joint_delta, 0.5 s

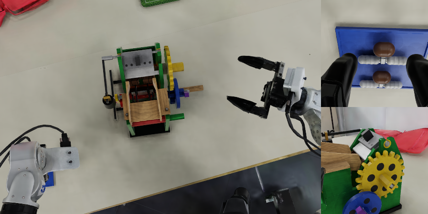R joints -52 -90 71 5 105 -37 57, 317 -174 207, 55 83 10, 84 -55 -1, 81. L joints -62 76 -57 6 11 16 -78, 283 278 38, 3 15 -99, -99 13 -1, 36. Camera 149 32 835, 24 -7 -97, -27 -96 0

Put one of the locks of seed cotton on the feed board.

R500500500500500500500501 L483488441531481488544499
